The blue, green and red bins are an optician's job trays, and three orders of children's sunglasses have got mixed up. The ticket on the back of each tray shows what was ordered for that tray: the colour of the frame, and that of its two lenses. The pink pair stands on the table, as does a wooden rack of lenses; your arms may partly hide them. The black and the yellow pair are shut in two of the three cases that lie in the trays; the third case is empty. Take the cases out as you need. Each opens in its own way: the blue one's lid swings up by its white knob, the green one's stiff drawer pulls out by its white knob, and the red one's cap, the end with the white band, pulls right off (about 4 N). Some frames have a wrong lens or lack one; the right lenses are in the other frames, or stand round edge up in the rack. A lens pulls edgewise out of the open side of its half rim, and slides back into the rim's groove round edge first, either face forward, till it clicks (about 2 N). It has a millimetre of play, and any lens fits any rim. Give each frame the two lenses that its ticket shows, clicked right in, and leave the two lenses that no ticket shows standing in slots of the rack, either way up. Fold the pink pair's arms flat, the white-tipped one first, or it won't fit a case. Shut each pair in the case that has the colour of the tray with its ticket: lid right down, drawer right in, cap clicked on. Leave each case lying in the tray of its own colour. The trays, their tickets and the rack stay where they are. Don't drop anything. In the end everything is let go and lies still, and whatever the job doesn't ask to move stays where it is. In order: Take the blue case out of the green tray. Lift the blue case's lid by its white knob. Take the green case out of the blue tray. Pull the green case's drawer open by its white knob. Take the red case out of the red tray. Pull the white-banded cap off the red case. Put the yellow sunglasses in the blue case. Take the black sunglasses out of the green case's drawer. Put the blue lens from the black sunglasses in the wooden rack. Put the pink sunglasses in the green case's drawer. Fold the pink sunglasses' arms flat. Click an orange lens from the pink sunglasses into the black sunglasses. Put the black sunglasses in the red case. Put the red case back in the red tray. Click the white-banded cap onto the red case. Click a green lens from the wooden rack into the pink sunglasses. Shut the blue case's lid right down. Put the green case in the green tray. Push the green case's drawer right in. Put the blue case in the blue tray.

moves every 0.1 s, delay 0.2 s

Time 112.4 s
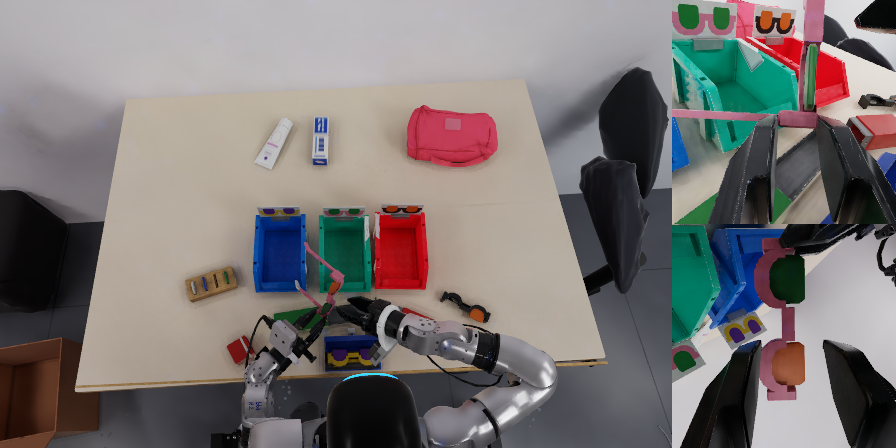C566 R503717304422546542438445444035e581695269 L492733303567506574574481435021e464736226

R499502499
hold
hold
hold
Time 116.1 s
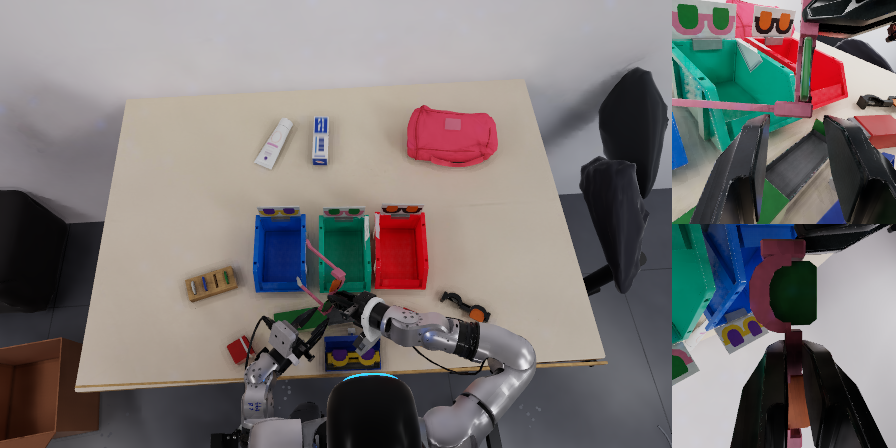C566 R497720309423546544436448443008e576700276 L492733303567506574574481435030e464736225

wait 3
L492500494498504502500
L484501489495508503500
L484503496489515505500
L489505506485519506500
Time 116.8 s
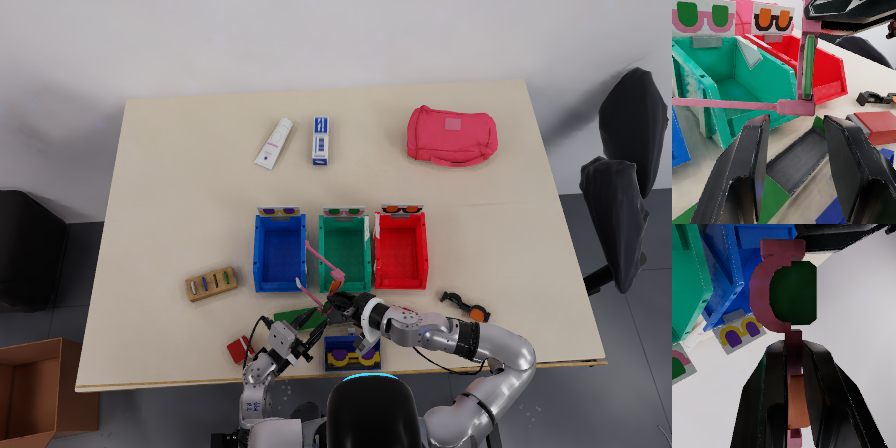C566 R497720309423546543437447443008e576700276 L490733301570510571571482432030e460735228

L491509512481521507475
L490513512479521507475
L490513512478521508487
L490513512478521508500
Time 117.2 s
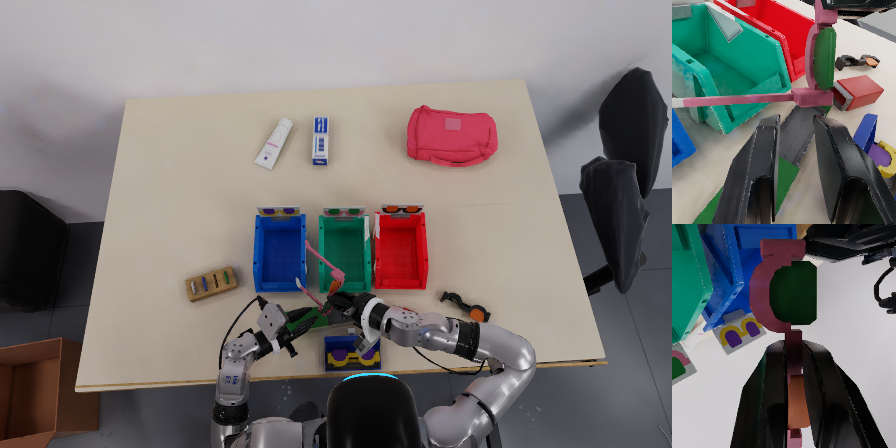C566 R497720309423546543437447443008e576700276 L487734305584528547553476419004e448731242

L493512510485513504500
L495514510492504502500
L498511510
L499506513
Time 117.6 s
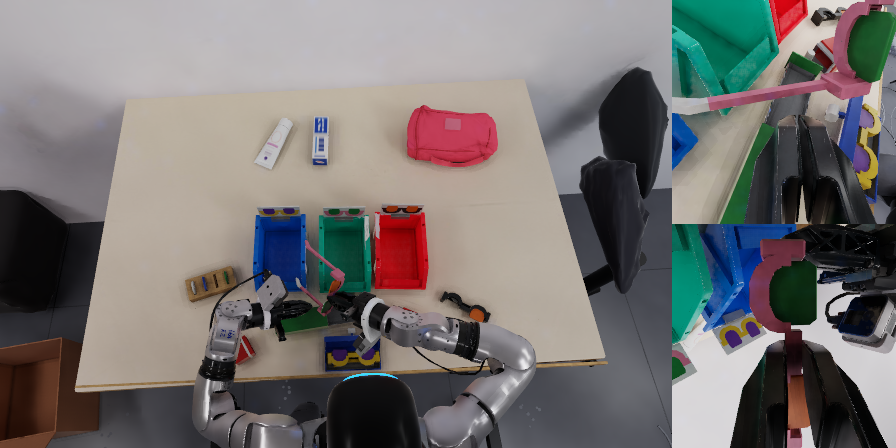C566 R497720309423546543437447443008e576700276 L486739308589541523539462416001e442724255

L501493515
L503480517
L506472516
L508471513
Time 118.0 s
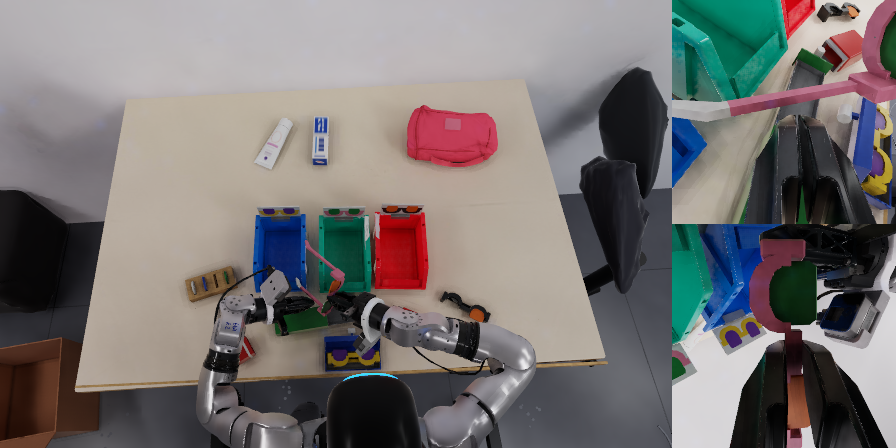C566 R497720309422546543437447443009e576700276 L488738312588541523539463416001e444724259

L511471508
L513472504
L514475500
L514477499
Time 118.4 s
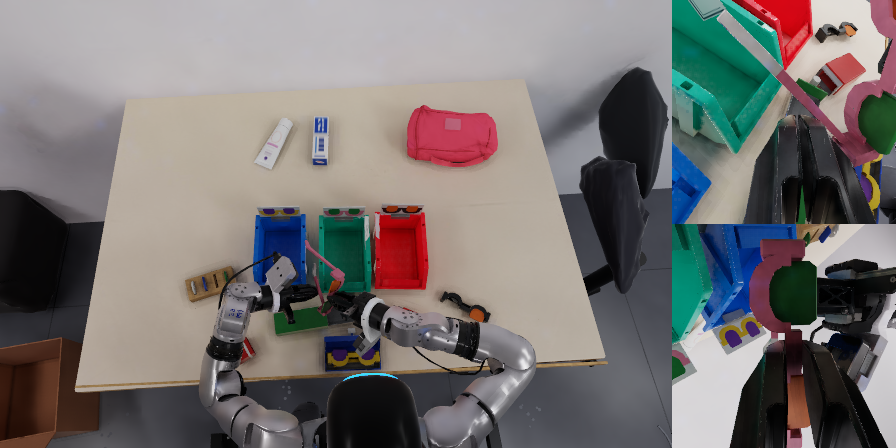C566 R497720309422546543437447443009e576700276 L492730314588542523540463416001e445721266

L510484497e501496506
L507489496e499497502
L493489500
L482488503
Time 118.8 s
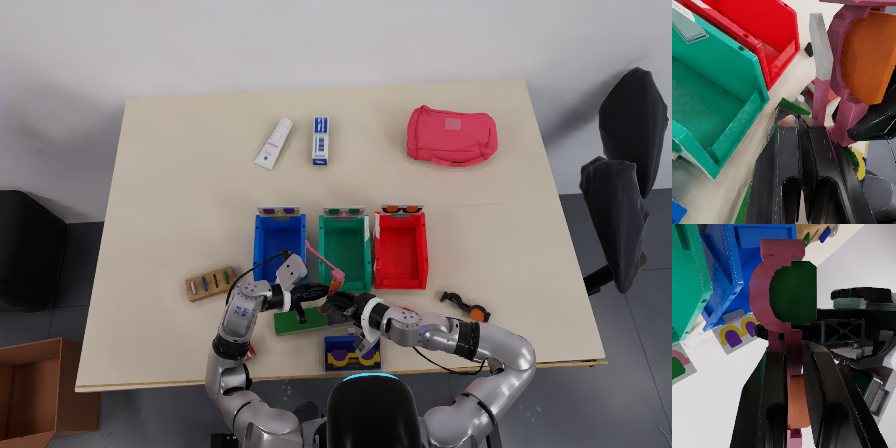C566 R497720309422546543437447443009e576700276 L497725313587542524541464416001e446720268

L483478513
L489471523501498498500
L494467528
L493470528
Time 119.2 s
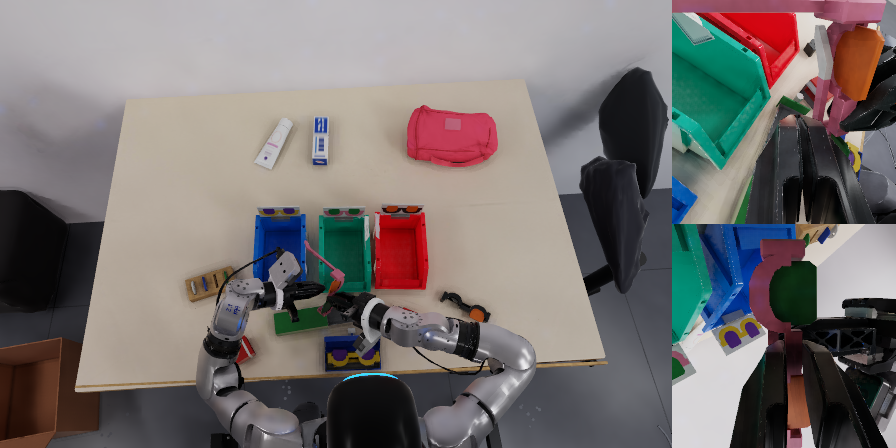C566 R497720309422546543437447443009e576700276 L494719316588541523539464415001e444715270

L492471528
L492470528
L495482523
L499495517
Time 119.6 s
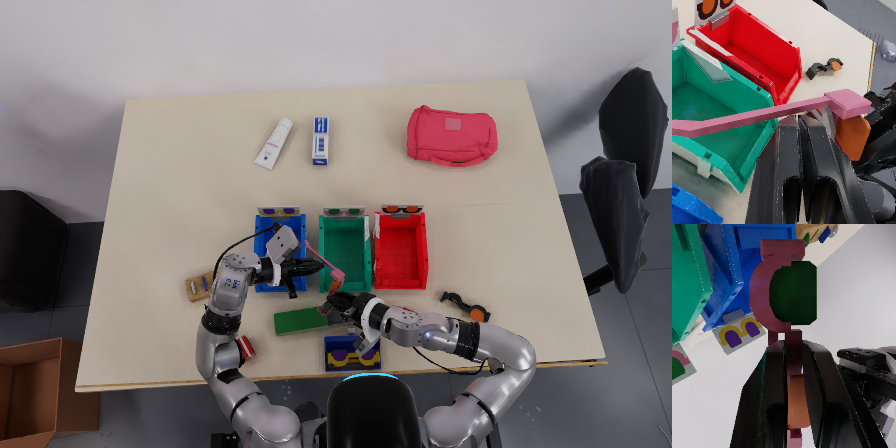C566 R497720309422546543437447443009e576700276 L493709324588542522539463416001e446706278

L502502513
L504499512502499498500
L498506504503499498500
L494513494503499499500
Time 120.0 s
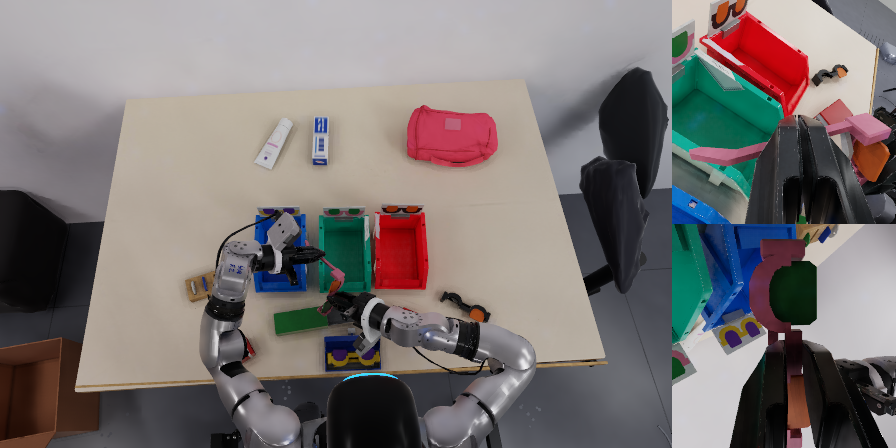C566 R497720309422546543437447443009e576700276 L494711328588542522540461417001e448705279

L492516486503499499500
L494511485504499498500e485514480
L498508483505499498500e487514480
L502506481505499497500
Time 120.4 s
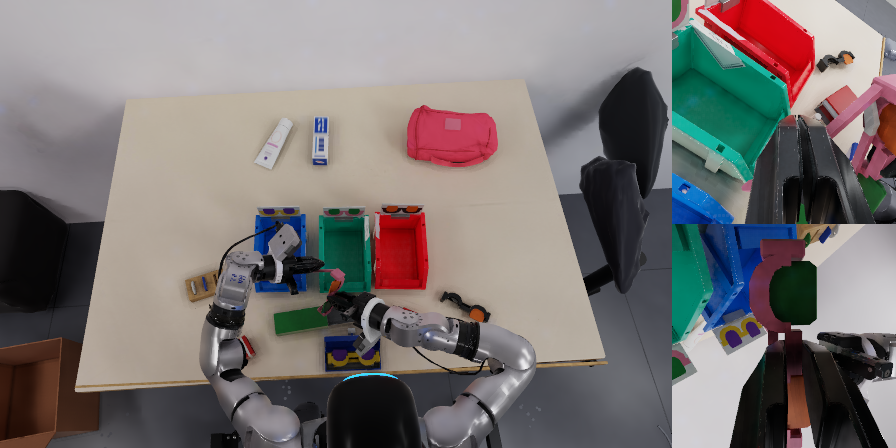C566 R497720309423546543437447443009e576700276 L492721323587544522540460418001e446711275

L506502482504499497500
L508498484504499497500
L506493491504499498500
L504491496503499498500
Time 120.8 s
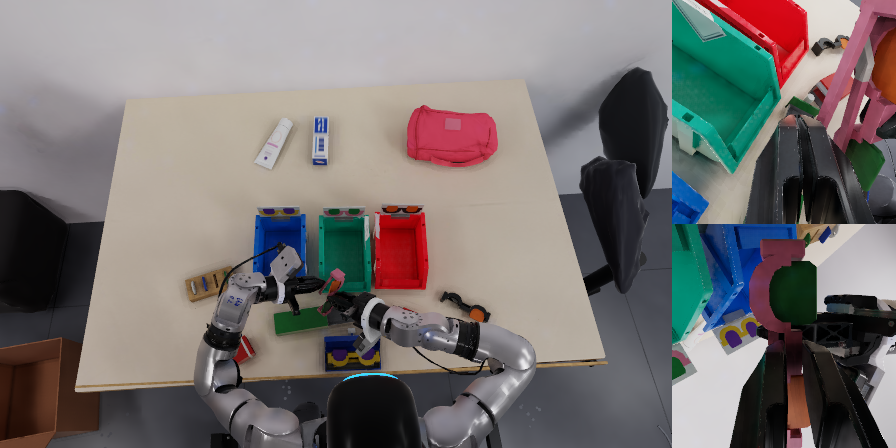C566 R497720309423546543437447443009e576700276 L494726316588543522540461417001e444716269

L502490500
L501492500
L501492500
L501492500
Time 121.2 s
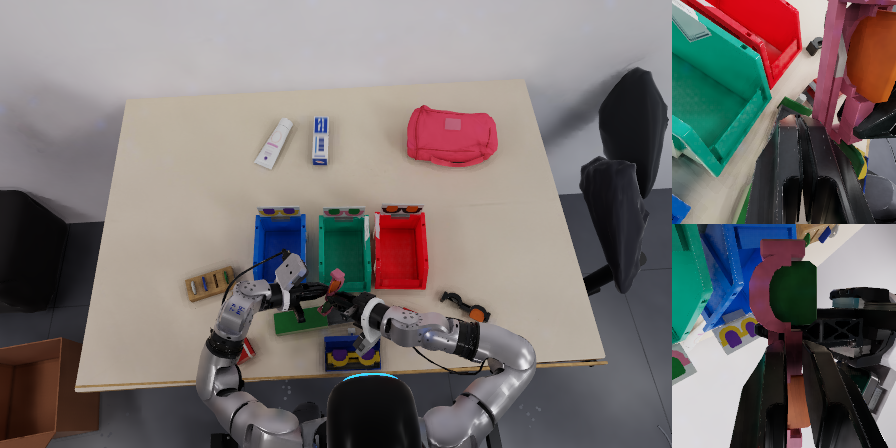C566 R497720309422546543437447443009e576700276 L496726314587543524541463417001e444718268

L500492500
L501492500
L501492500
L501493500
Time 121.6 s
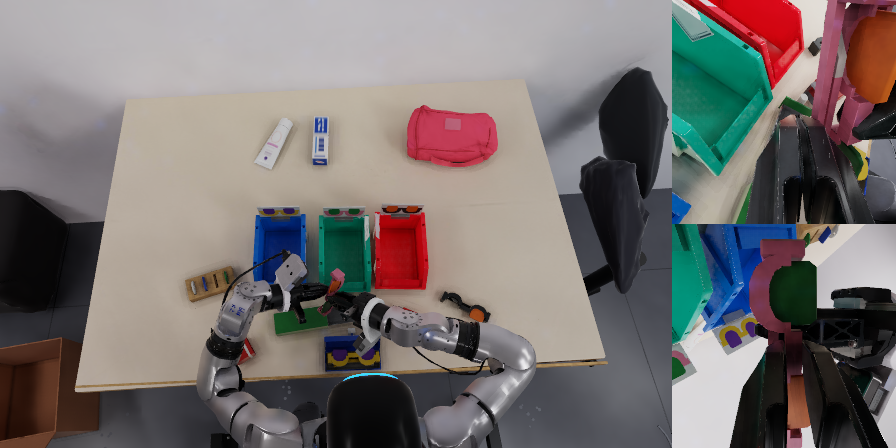C566 R497720309422546543437447443009e576700276 L496726314587543525542463417001e444718267

L501495500
L501496500500501499505
L501497500500501499505
L501498500500501500505
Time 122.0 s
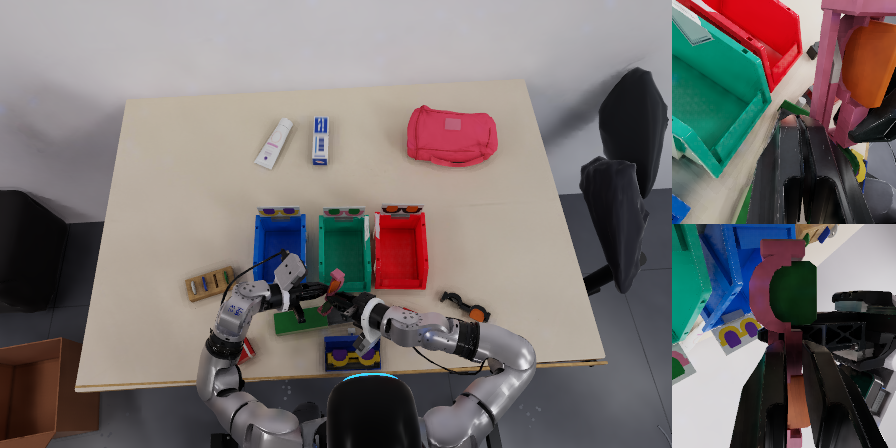C566 R497720309422546543437447443009e576700276 L496725314588541525541463417000e444718268

L500499499500500500505
L500499499501500500505
L500500499500500500505
L500500499500501500505
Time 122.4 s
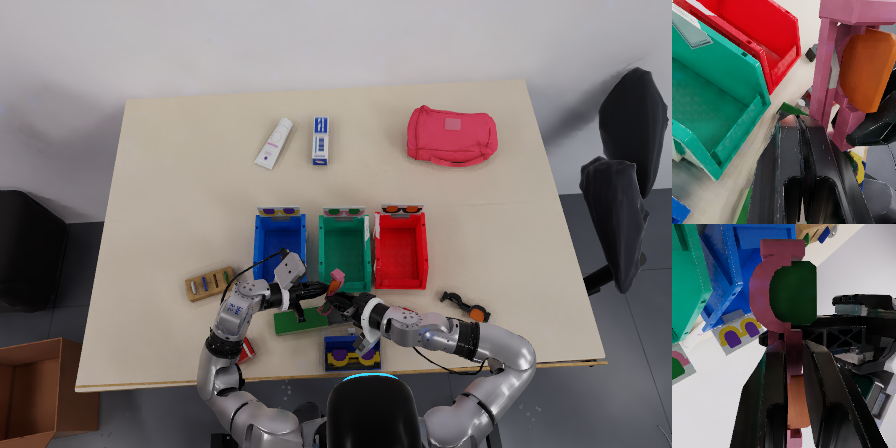C566 R497720309422546543437447443009e576700276 L496724314588541525541463417000e444718268

L500501499500500500505
L492497497500500500505
L484493495500500500505
L479490495508505504505
L477491498516509508500
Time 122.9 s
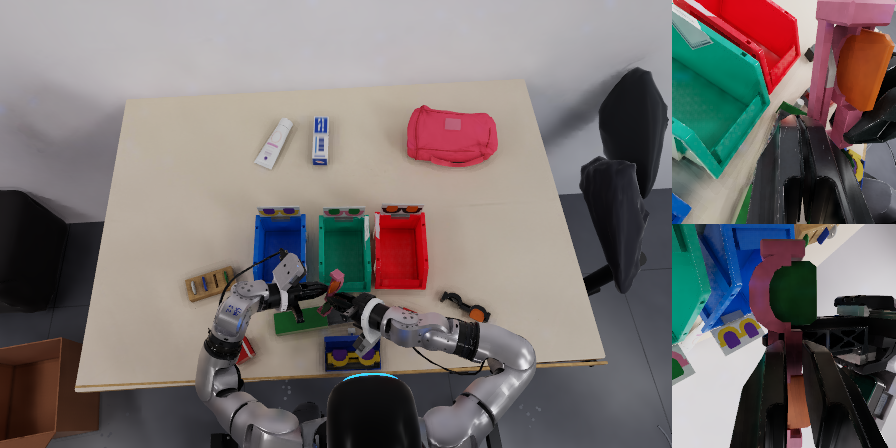C566 R497720308422546543437447443009e576699276 L494722312589540523539462416000e442716267

R498503498497496497492 L477496505523511513527
R497505498493492494492 L482499506525513514527
R496510496487488490492 L483499507527513514515
R496514495483486487492 L483498507529513514500
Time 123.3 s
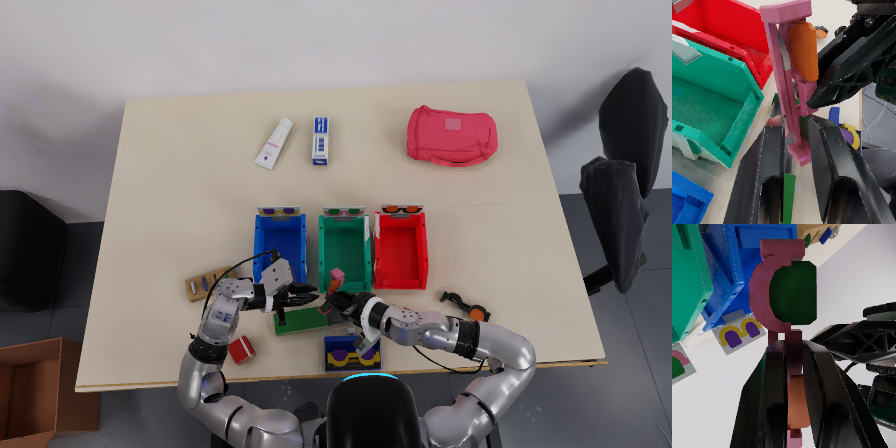C566 R496720309422549540437448442009e574698277 L489718310589543515523484404025e438711264

R496516494481485486492 L483497508529513514500
R498516494480485486492 L483498508529513514500
R500513495484489489492 L482497509529513514500
R501510496488492492492 L482496509529513514500e494486497
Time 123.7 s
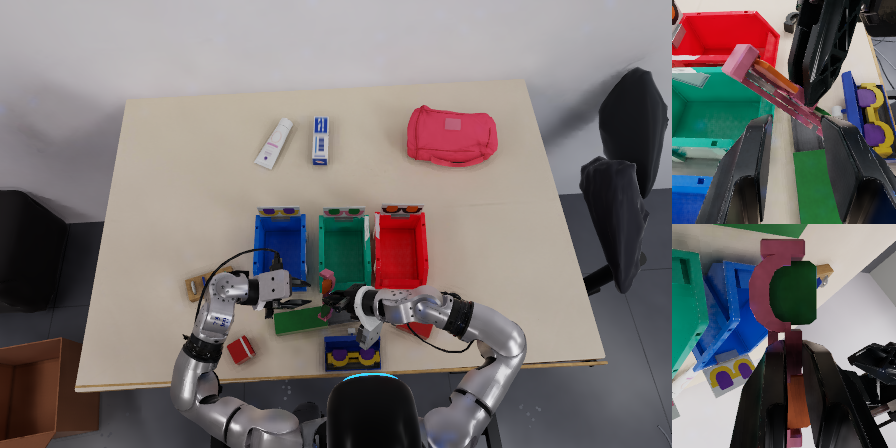C566 R494724308427567516440448440009e569693282 L486716309586550510501518402027e436708263

R501505497493496496492 L483495509530513514500e494484498
R501501498496498499492 L485496507529514513500
R500499498 L491497506528514512500
R499498498 L493498507529513513500
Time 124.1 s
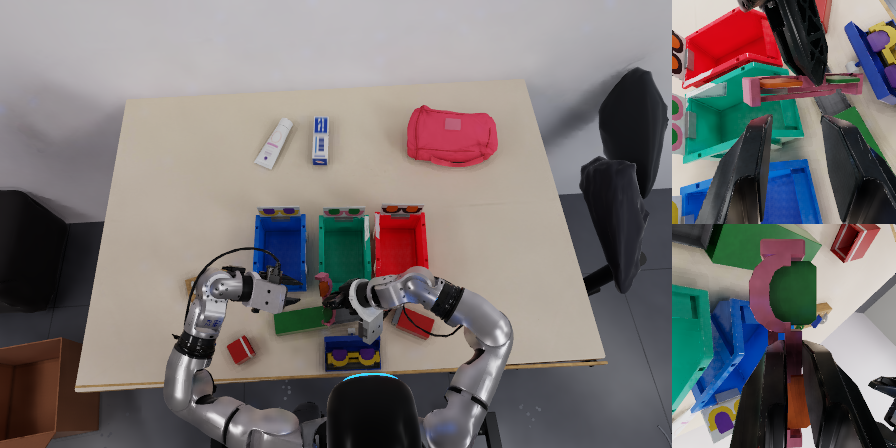C566 R494727307432573505439447441009e564691285 L482714310580559510478545413027e435705263

R499498499 L498499507529514512500e498490501
R499498499 L501499508529515511500e498488502
R500498499 L502501507528515512500
L504502506527515511500
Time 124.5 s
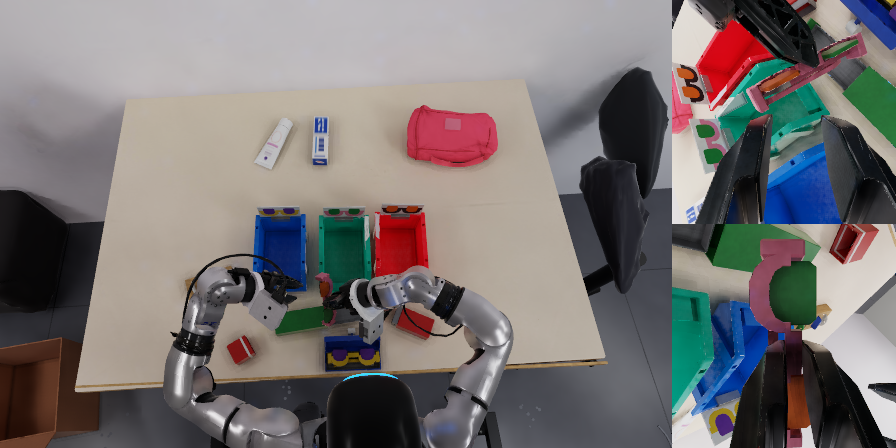C566 R494727307432573504440446441009e564691285 L482713310574566514453565440027e435704264

L504501506528515511500
L505500505528515511500
L505499506528515511500e501496503
L505498506528516511500e502496504
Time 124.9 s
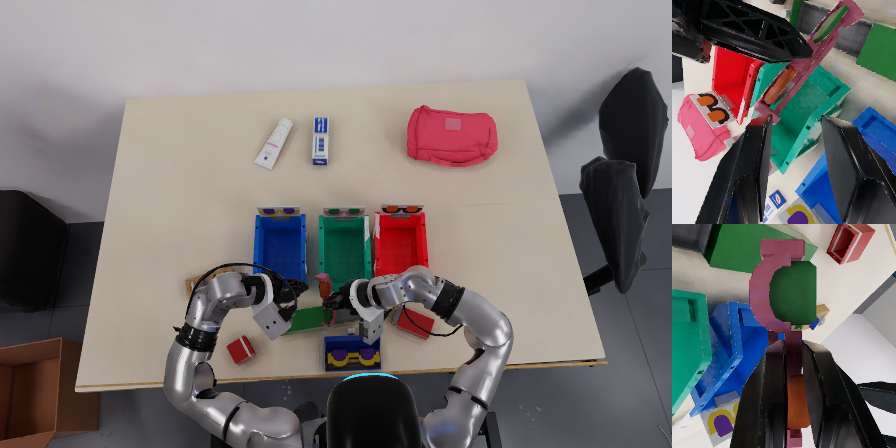C566 R494727307431573503440446441009e564691285 L484714310567571520433570475027e436702266

L505500505527516512500
L505501504527516511500
L504499505522512508500
L502498505517509506500
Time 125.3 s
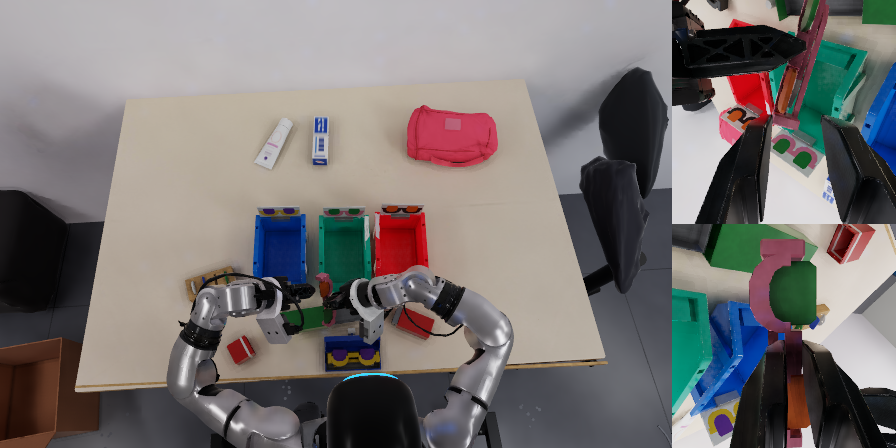C566 R494727307431573503440446441009e564690285 L487714310562573528422561514027e437702268

L500498505509503503500
L499498504504500500500
L498498504
L499498504
